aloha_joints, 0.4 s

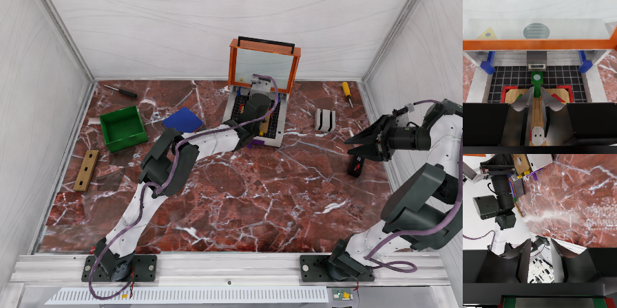R joints -35 92 81 -80 -51 6, 281 -334 227, 44 64 -63, -44 -45 -77, 29. L joints -45 141 106 16 -31 -9, 528 -97 101, 94 -20 -28, -21 -98 -1, 9. Camera -120 2 857, 51 -1 -86, 0 -100 1
[-0.790, 2.463, 1.857, 0.275, -0.541, -0.159, 0.11, -0.611, 1.607, 1.417, -1.394, -0.896, 0.102, 0.33]

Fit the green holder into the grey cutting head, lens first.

[-0.788, 2.464, 1.860, 0.276, -0.540, -0.171, 0.00, -0.611, 1.607, 1.417, -1.394, -0.896, 0.102, 0.33]
